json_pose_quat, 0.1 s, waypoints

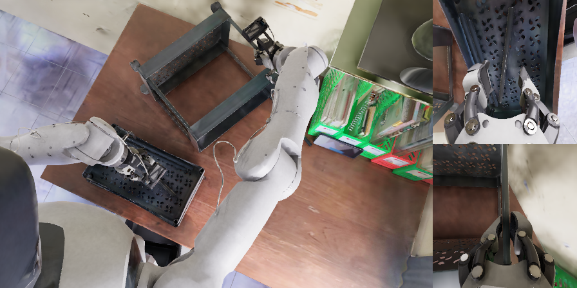R 682 -342 198, 56 46 -69, 72 -67 14, 13. L 249 -42 138, -12 -33 -93, -89 46 -4, 45. Camera 156 -277 1070, 22 3 -98, 14 -99 1
{"right": {"position": [0.682, -0.342, 0.198], "rotation": [0.096, -0.831, -0.392, -0.382], "gripper": 0.013}, "left": {"position": [0.249, -0.042, 0.138], "rotation": [0.141, 0.509, -0.842, 0.112], "gripper": 0.045}}

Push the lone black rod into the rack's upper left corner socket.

{"right": {"position": [0.679, -0.342, 0.192], "rotation": [0.095, -0.833, -0.396, -0.376], "gripper": 0.000}, "left": {"position": [0.246, -0.048, 0.135], "rotation": [0.137, 0.482, -0.860, 0.092], "gripper": 0.041}}
